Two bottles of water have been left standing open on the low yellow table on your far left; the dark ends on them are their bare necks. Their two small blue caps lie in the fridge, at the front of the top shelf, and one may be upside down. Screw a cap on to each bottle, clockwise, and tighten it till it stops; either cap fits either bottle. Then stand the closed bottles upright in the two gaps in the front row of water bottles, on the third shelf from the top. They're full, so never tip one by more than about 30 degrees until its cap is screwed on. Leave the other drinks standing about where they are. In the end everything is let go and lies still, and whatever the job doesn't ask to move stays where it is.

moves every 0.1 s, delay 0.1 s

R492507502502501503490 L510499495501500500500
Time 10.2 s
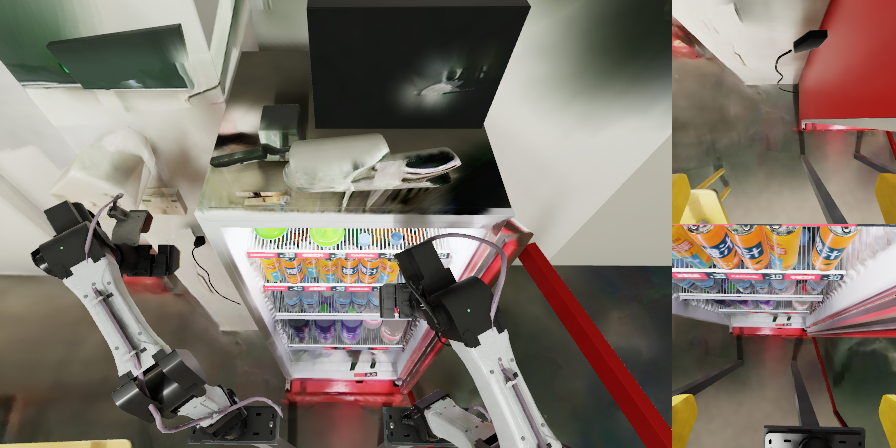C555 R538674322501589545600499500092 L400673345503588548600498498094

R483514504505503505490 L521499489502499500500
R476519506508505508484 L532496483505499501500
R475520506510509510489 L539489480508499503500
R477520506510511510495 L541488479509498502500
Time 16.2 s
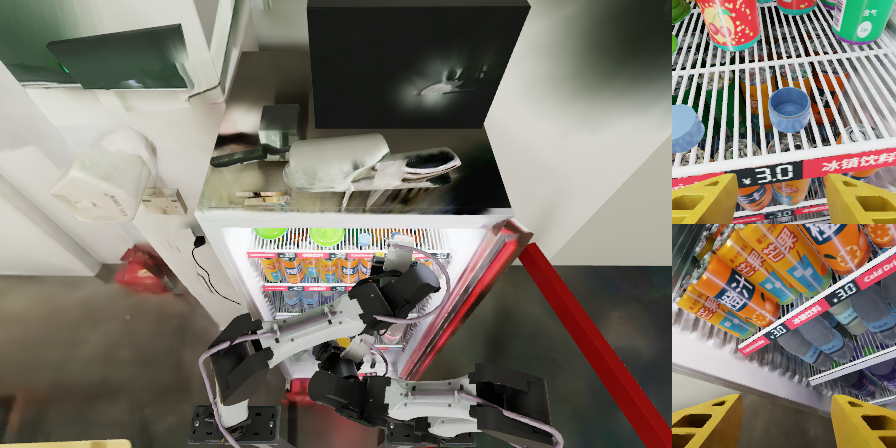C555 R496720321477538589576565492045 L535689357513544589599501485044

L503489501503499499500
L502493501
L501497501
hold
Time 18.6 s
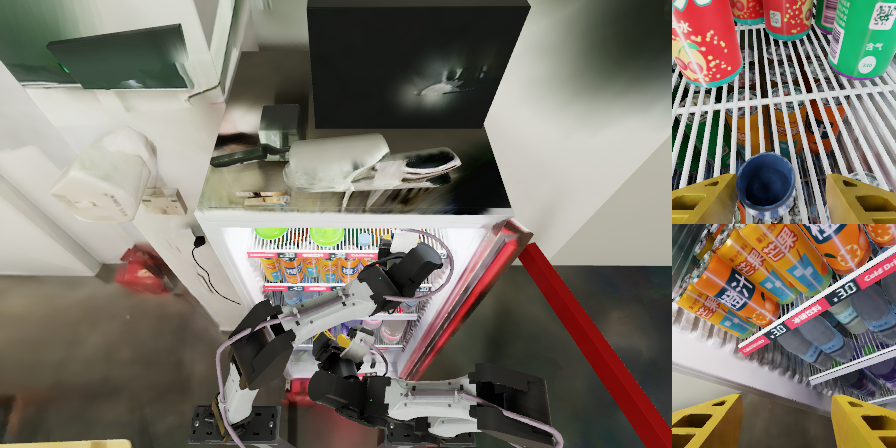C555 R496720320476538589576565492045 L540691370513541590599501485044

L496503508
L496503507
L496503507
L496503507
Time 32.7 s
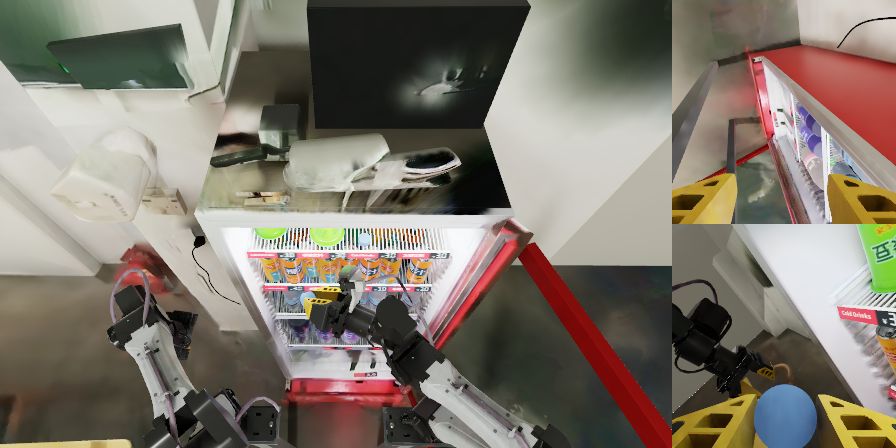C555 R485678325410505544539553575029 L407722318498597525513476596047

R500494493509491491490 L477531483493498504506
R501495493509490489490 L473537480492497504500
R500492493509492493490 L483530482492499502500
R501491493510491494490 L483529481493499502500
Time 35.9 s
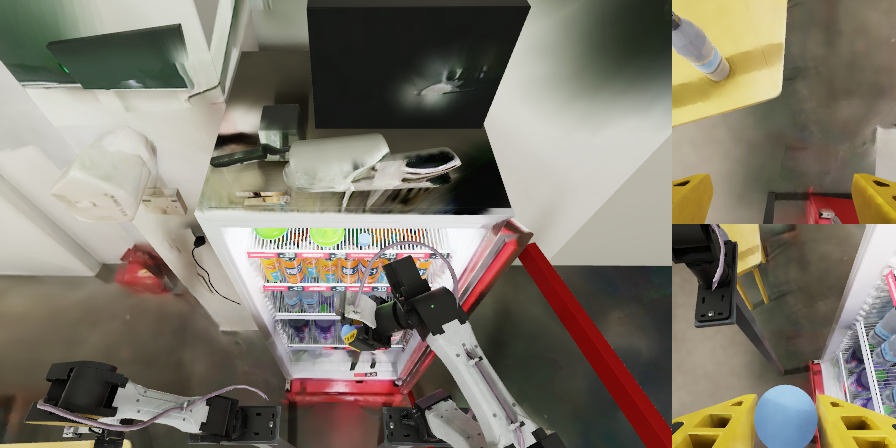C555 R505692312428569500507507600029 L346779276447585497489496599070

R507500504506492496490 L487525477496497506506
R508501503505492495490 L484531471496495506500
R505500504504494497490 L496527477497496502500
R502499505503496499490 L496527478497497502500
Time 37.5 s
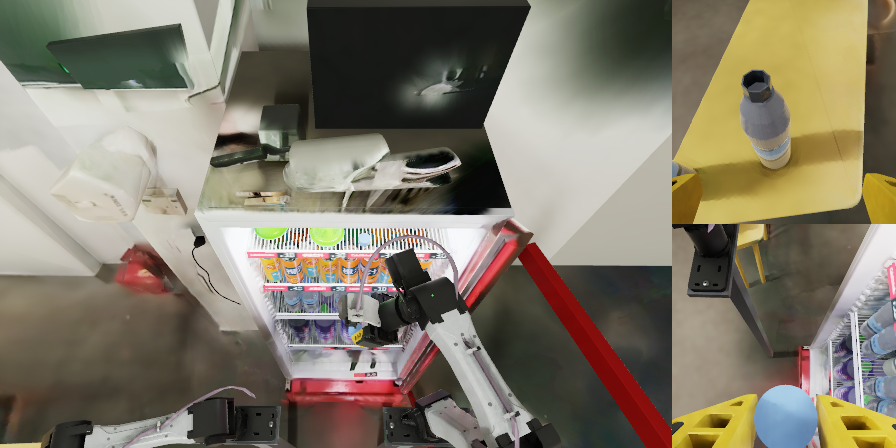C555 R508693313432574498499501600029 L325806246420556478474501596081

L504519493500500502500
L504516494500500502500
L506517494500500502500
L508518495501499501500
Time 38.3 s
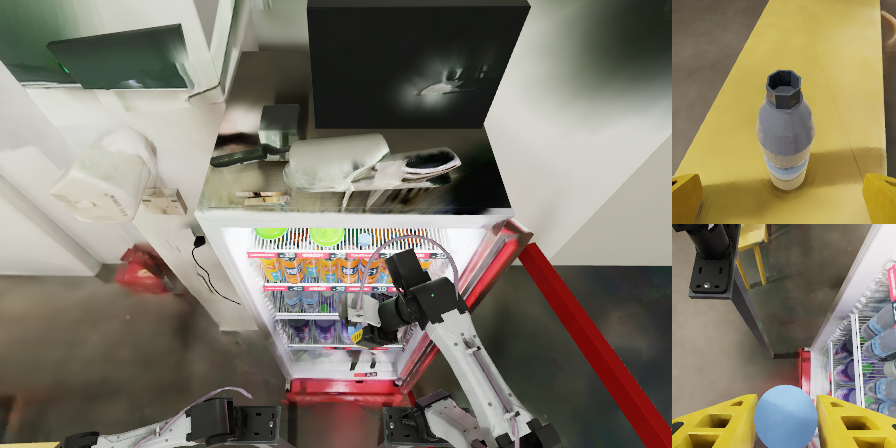C555 R508692313432573498499502600029 L322811241416548475471501596081

L510514499
L510512501
L510510502
L510510502
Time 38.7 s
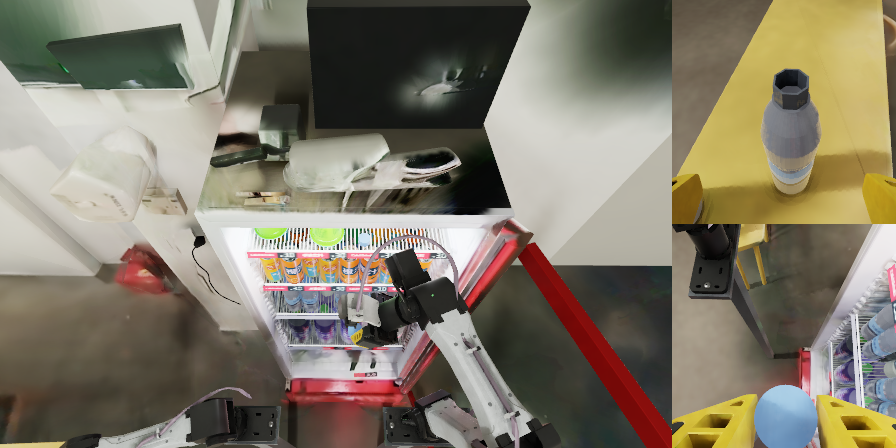C555 R508692313432573498499502600029 L322812240416548475471501596081

L510511502
L510510502
L509509502
L505505501
L503502501
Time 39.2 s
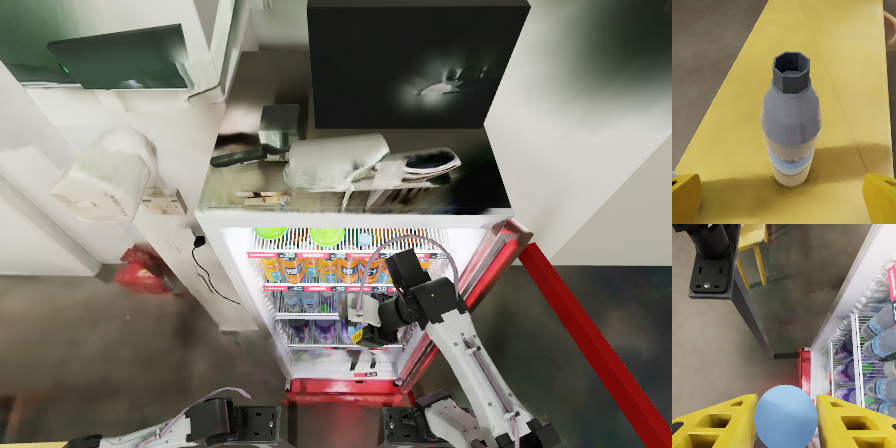C555 R508692313432573498499502600029 L324814241417549475472500596081

L502501500
L502501500
L502501500
L502501501
L502501501
L502501501
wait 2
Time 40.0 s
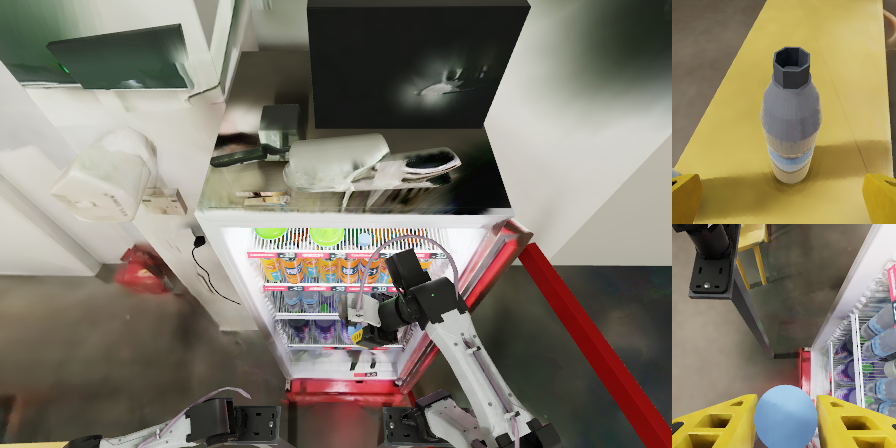C555 R508692313432573498499502600029 L324814241417550475472500596081

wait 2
L496507500500500502500
L491514499499500503500
L482521498499500505500
L474522497499500507500
L477513498499501505500
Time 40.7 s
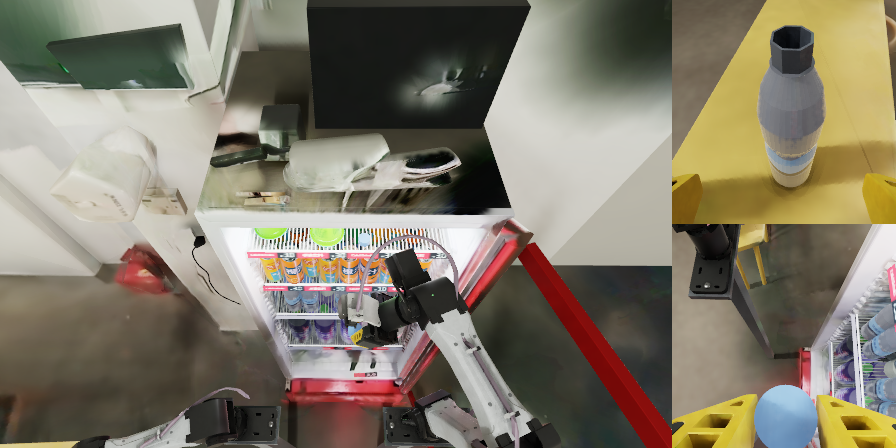C555 R508692313432573498499502600029 L321821240415545475472500596081

L477508498500501504500
L474505498500501503500
L472504498499501503500
L479502499
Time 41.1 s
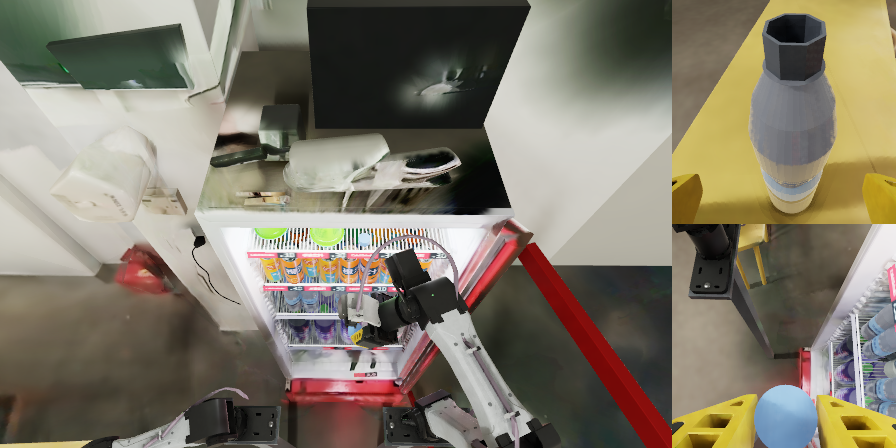C555 R508692313432573498499502600029 L315824238413543474472500596081

L483501500
L484500500
L484499500
L484498500
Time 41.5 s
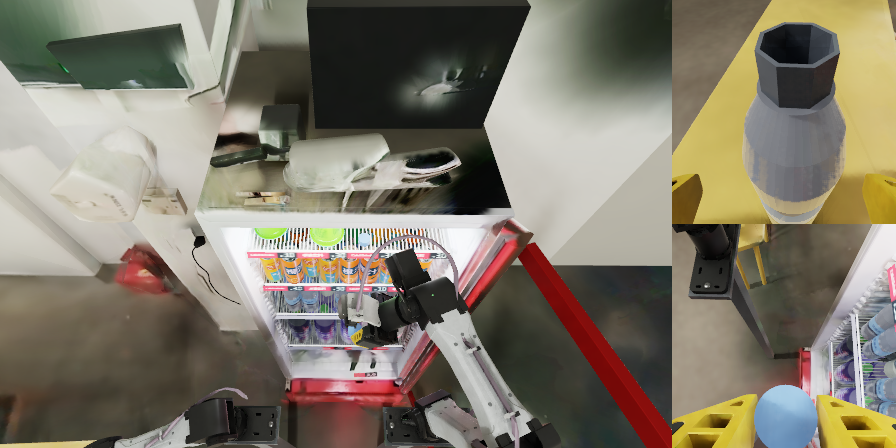C555 R508692313432573498499502600029 L311825237413543474472500596081

L486498500
L487499500
L487499501
L488498501
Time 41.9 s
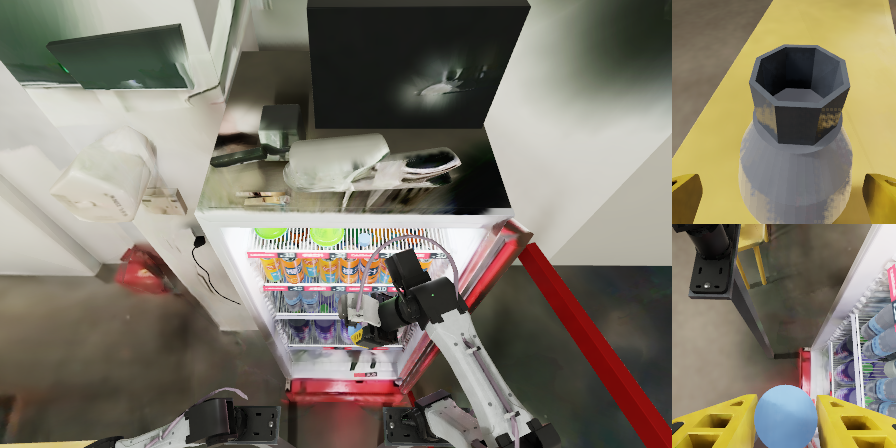C555 R508692313432573498499502600029 L308825236413543474472500596081

L490498502
L492498502
L493498503
L494499503
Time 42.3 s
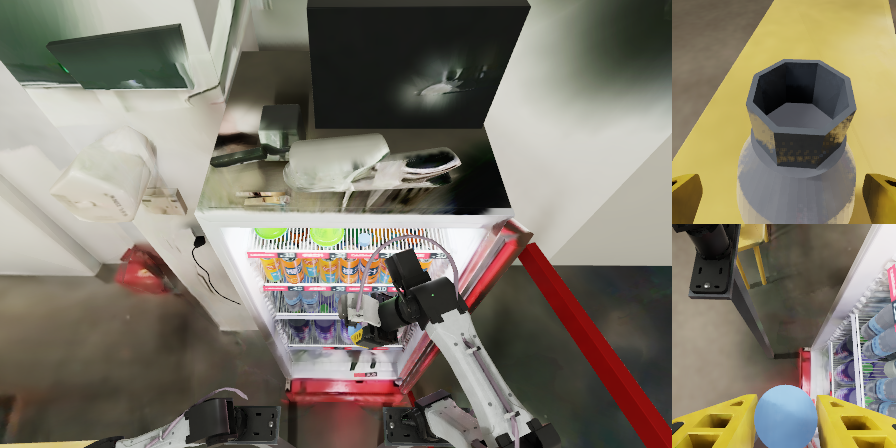C555 R508692313432573498499502600029 L307825236413542474472500596082

L494499503
L495498502
L497499502
L498499502
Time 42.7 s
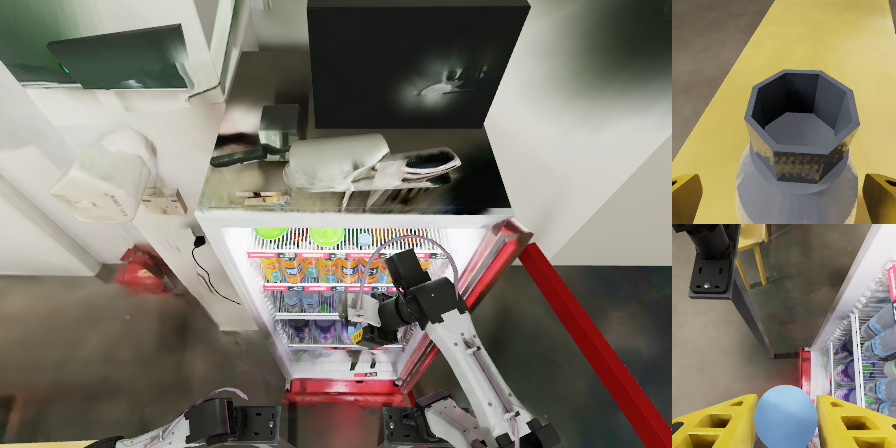C555 R508692313432573498499502600029 L306825236413542474472500596082

L498499502
L499500502
L499499502
hold
hold
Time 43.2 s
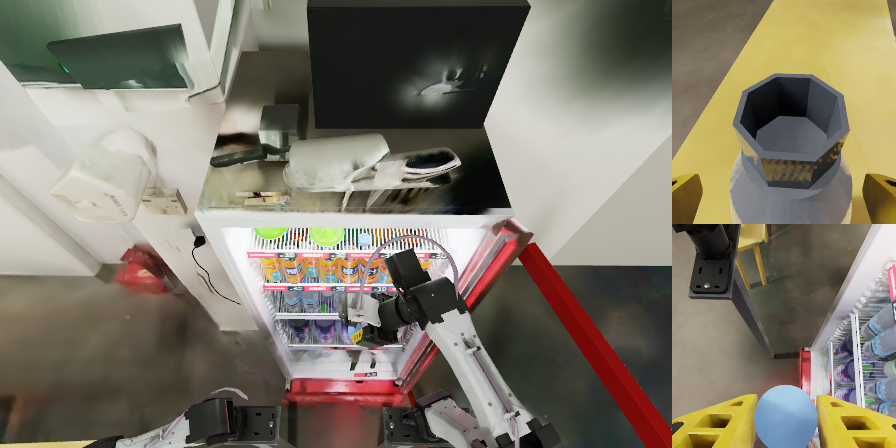C555 R508692313432573498499502600029 L306825236413542475472500596082

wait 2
L501496502
L503491504
L503492504500500501460
L498488501500500502460
L491483497500499504460
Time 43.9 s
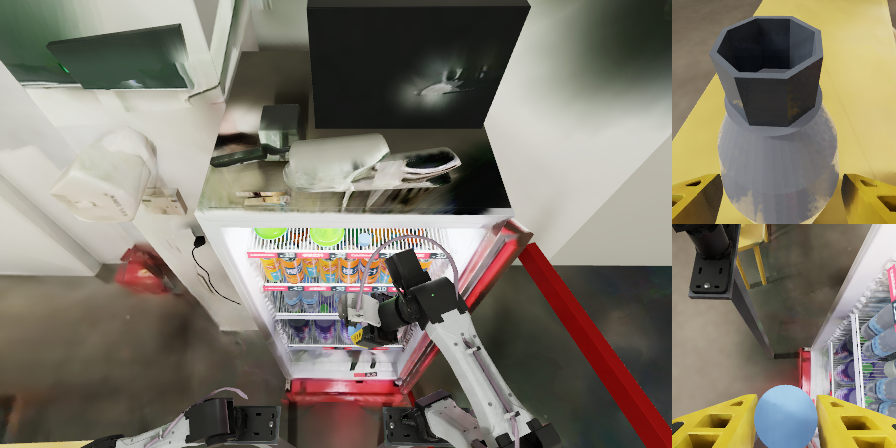C555 R508692313432573498499502600029 L309827238414544476473500596052

L491484497500499503460
L491484497500499503460
L491484497500499504460
L492477497500499503490
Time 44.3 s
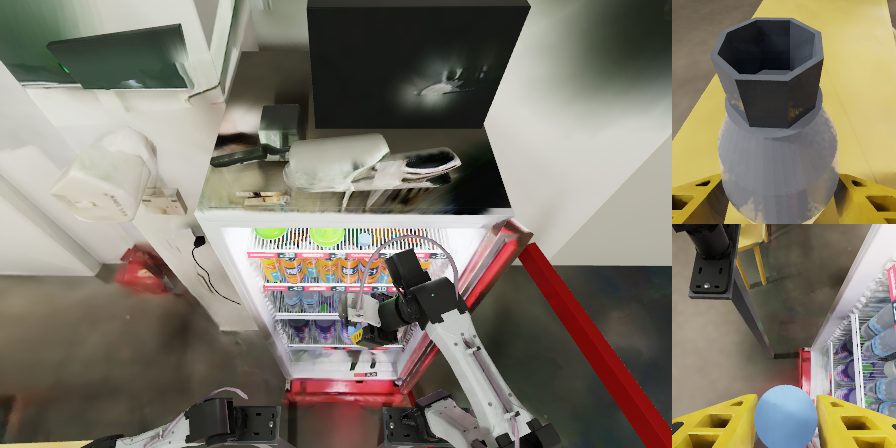C555 R508692313432573498499502600029 L309827238414545476473500596052

R500501500 L491471497500499503490
R499501500 L491456497499499504490
L488442496499499506490
L481441494498499509490
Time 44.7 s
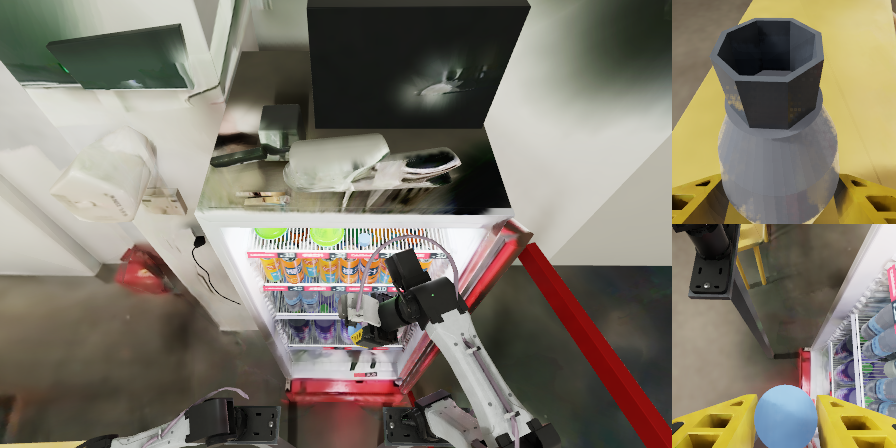C555 R508692313432573498499502600029 L316825240418552477473500596052

R499502500 L478435499497503511490
R498502500 L483433506497507511490
R498502499 L487442508498508509490
R497503498 L491450517498514507490
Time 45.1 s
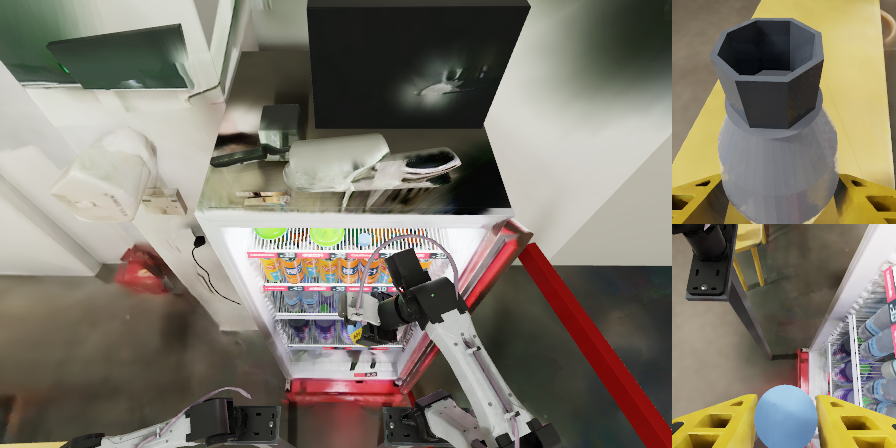C555 R507692314431573499500501600029 L318812242416550480477500597052

R497503498 L495454525498519506490
R497504498 L494459524498518506490
R497505498 L494457526498520507490
R497505498 L495454528498521508490
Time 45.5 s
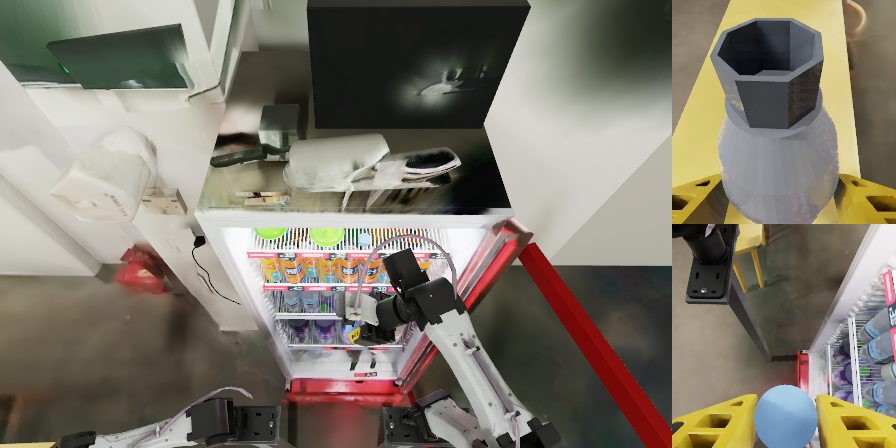C555 R506692314431572499499501600029 L324807250416553494492499600052

R499506498 L493455526498520508490
R499507498 L495455528498521508490
R498507498 L499455531498522508490
R498508497 L499458530498521508490
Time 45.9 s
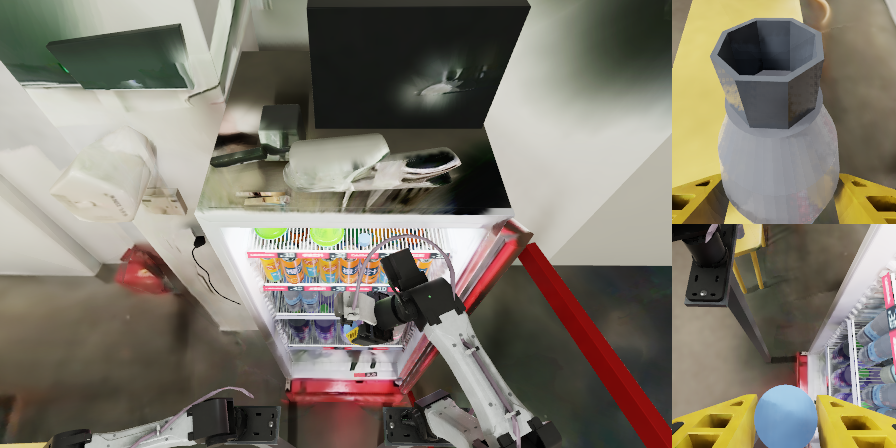C555 R505692314431572500499500600029 L329800259417554509509498600052

R498508497 L501458532498522508490
R499509497 L504458533499523508490
R499509497 L504460531499522508490
R499510497 L506461533499522508490
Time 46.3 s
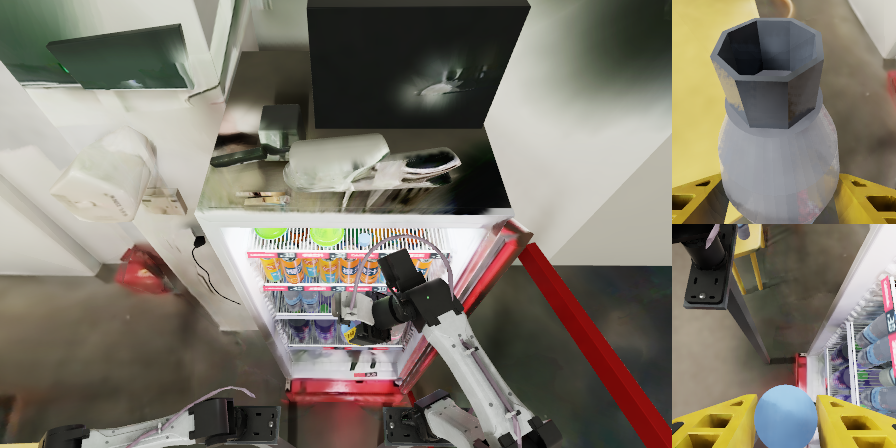C555 R504691314430572500499500600029 L334794266419555522525498597052

R499510497498499498490 L509462535500523507490
R499511497498499498490 L510465534500522506490
R499511497498500497490 L512465535501523506490
R498512496497500497490 L514464536501524507490
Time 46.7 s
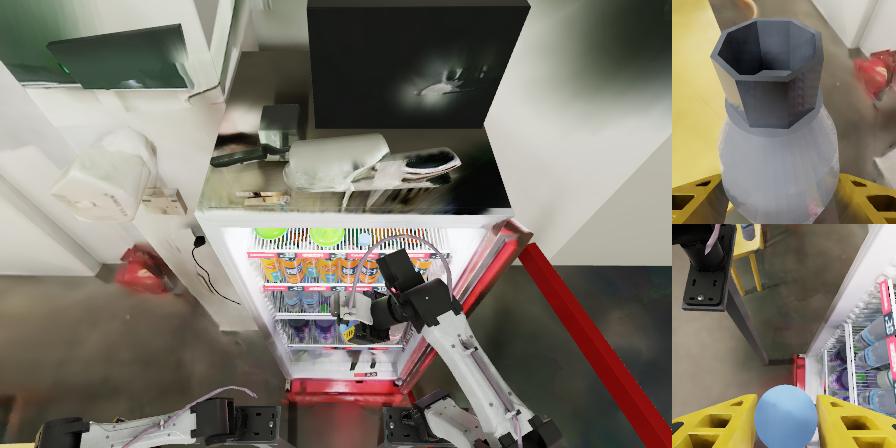C555 R503691314430571500499499600029 L340787275425556535541497591052

R499513496497500497490 L515465535501523507490
R499513496497500497490 L516466536502524507490
R499513496497500497490 L519467537503524507490
R499513496497500497490 L519467535503523507490
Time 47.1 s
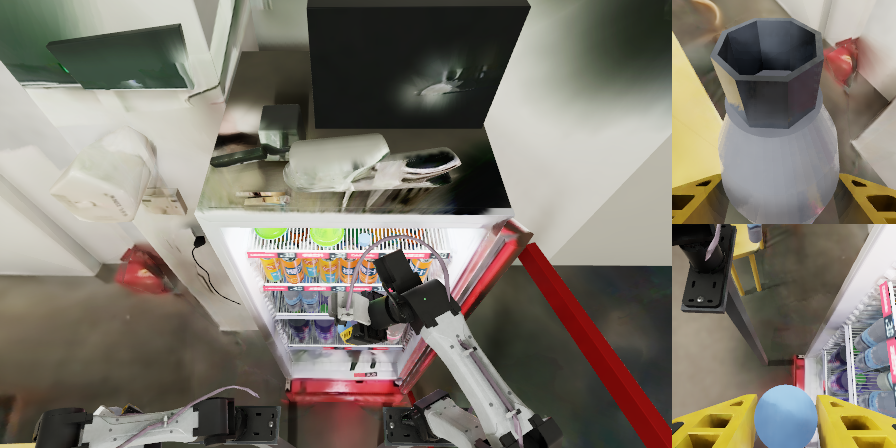C555 R502691314430572500499499600029 L348781284433557548556496582052

R500513496497500497490 L521467536504524507490
R500513496497500497490 L523467537504524507490
R499513497497500497490 L523468536504524507490
R499513497497500497490 L525469536505524507490
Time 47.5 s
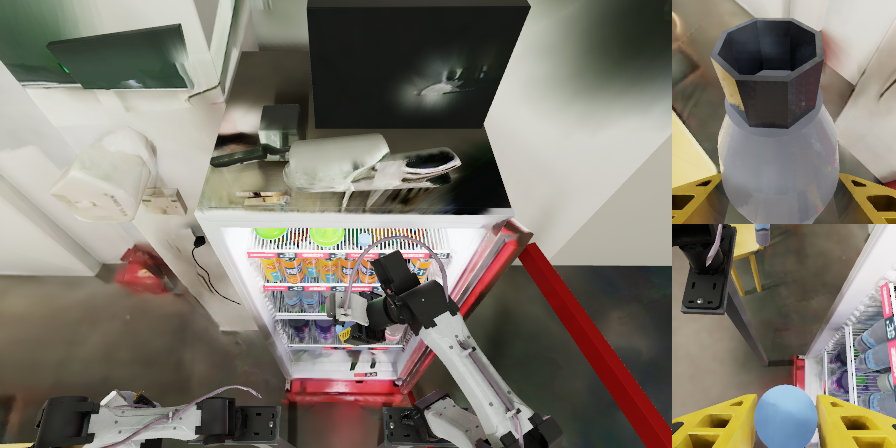C555 R501691314430571500499499600029 L357775293444558560571495571052

R499514496497500497490 L527469536506524507490
R500514496497500497490 L527470535507523507490
R500513496497500497490 L530469536507524506490
R499513496497500497490 L531470535508524506490
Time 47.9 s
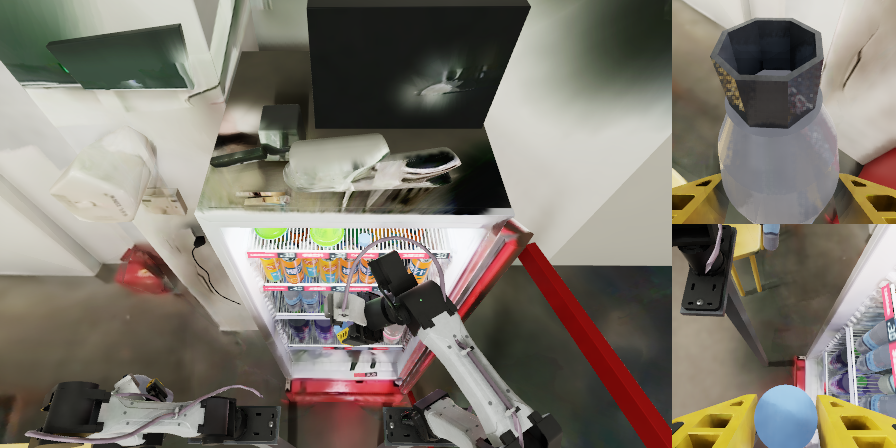C555 R500692314430571500499499600029 L368770302458558570584495555052

R499513496497500497490 L530470534508523506490
R499513496497500497490 L531470533509523506490
R499513497497500497490 L534470533509524505490
R499514497497500497490 L534471532510523505490
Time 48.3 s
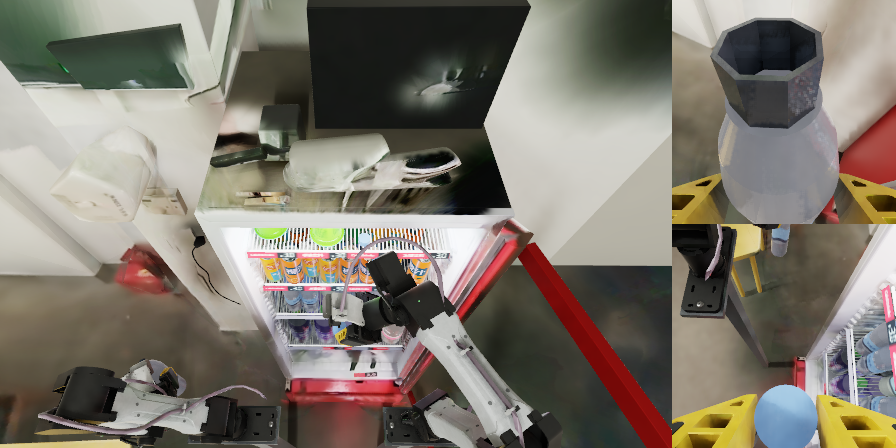C555 R500692314430571500499499600029 L376765309471558576591494540052

R500514497497500497490 L535470531510523505490
R500514496497500497490 L536470531511523504490
R500514496497500497490 L536471529511522503490
R499514496497500497490 L537471528512522503490
